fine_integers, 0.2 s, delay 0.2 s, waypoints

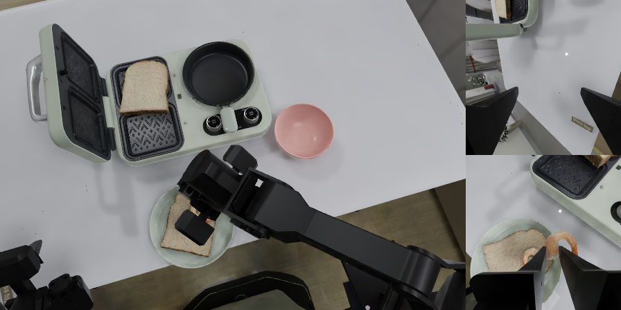R 312 23 90, 41 38 -83, 68 -74 0, 16. L 231 304 149, 73 3 -68, -68 -4 -73, 85. Camera 148 -2 766, 31 -7 -95, -23 -97 -1
31227,2311,8991,-26218,-10231,-8066,1592,23105,30404,14878,-17813,16872,-7391,8529

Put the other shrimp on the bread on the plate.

22886,6225,7511,-24935,-12217,-7739,1458,23097,30323,14803,-17848,16909,-7393,8600
